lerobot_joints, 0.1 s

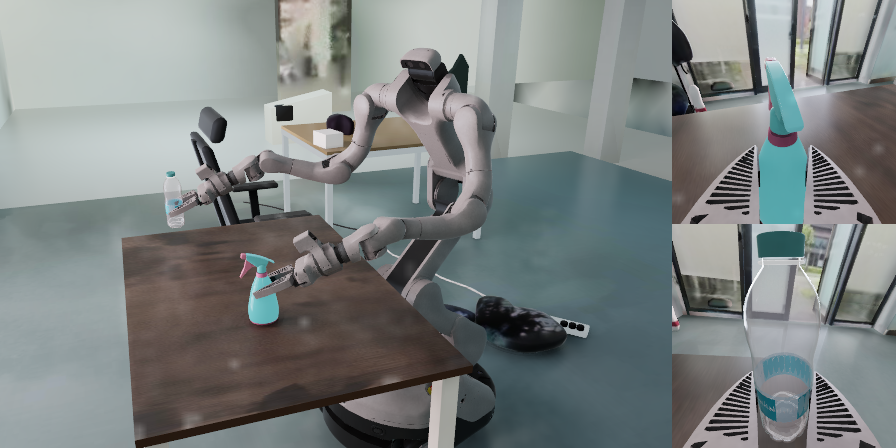R joints -50 -20 34 -95 6 -40 9, 598 -684 127, 79 -43 -43, -42 -90 12, 73. L joints 37 20 16 -91 -10 31 -29, 692 44 101, 69 -59 -42, -65 -76 1, 64. Base. Camera 1506 1319 838, -61 -71 -34, -76 65 0
{"right_j1.pos": -50.1, "right_j2.pos": -19.8, "right_j3.pos": 33.7, "right_j4.pos": -95.5, "right_j5.pos": 6.2, "right_j6.pos": -40.3, "right_j7.pos": 8.8, "right_grip.pos": 61, "left_j1.pos": 36.8, "left_j2.pos": 19.5, "left_j3.pos": 15.6, "left_j4.pos": -91.0, "left_j5.pos": -10.4, "left_j6.pos": 30.9, "left_j7.pos": -29.5, "left_grip.pos": 53, "forward.pos": 0.0, "left.pos": 0.0, "turn_left.pos": 0.0}

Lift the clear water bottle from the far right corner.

{"right_j1.pos": -50.2, "right_j2.pos": -20.0, "right_j3.pos": 33.8, "right_j4.pos": -95.8, "right_j5.pos": 6.2, "right_j6.pos": -40.7, "right_j7.pos": 8.9, "right_grip.pos": 56, "left_j1.pos": 36.8, "left_j2.pos": 19.5, "left_j3.pos": 15.6, "left_j4.pos": -90.8, "left_j5.pos": -10.4, "left_j6.pos": 30.7, "left_j7.pos": -29.5, "left_grip.pos": 48, "forward.pos": -0.2, "left.pos": 0.3, "turn_left.pos": 0.0}
